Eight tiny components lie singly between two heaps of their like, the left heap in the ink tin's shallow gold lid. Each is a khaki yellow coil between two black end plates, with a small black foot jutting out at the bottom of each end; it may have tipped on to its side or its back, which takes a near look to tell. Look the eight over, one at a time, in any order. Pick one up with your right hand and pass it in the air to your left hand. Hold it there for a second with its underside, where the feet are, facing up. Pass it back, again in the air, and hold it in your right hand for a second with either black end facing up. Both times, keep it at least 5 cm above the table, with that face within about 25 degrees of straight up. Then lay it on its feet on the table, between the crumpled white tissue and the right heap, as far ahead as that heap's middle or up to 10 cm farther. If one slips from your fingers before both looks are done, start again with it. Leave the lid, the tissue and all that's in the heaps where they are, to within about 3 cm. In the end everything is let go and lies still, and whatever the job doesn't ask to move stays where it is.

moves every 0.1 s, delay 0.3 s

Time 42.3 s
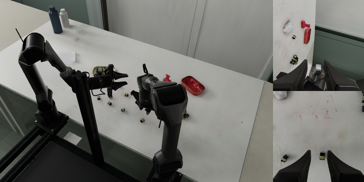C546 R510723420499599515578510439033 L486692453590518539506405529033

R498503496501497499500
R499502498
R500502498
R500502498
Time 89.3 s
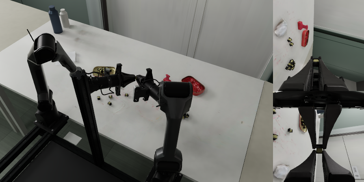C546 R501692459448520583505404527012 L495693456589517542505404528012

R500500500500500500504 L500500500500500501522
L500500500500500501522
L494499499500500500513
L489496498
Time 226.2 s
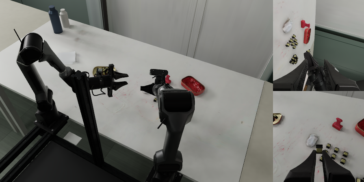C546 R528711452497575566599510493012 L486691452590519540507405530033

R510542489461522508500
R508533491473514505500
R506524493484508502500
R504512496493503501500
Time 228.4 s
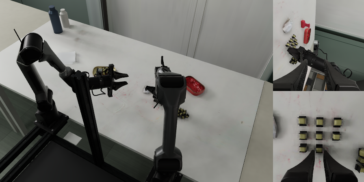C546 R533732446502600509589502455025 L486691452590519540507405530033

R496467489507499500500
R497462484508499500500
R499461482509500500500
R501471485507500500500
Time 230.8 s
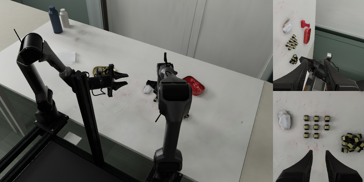C546 R533714440502598522589508455026 L486691452590519540507405530033

hold
hold
hold
hold
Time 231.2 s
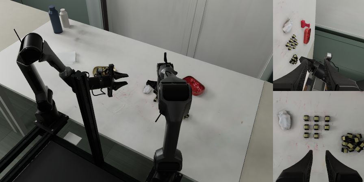C546 R533714440502598522589508455026 L486691452590519540507405530033

done
